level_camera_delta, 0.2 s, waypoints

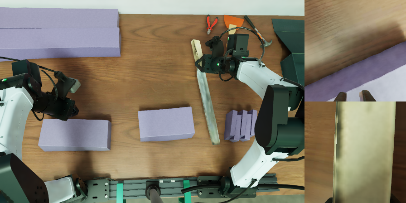R 223 725 409, -44 78 44, 89 42 15, 31. L -242 671 190, 30 95 9, 90 -25 -37, 10. Camera 785, 3 95 32, 100 -4 0

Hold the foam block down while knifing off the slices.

R498483506505502486469 L471487508507496497490
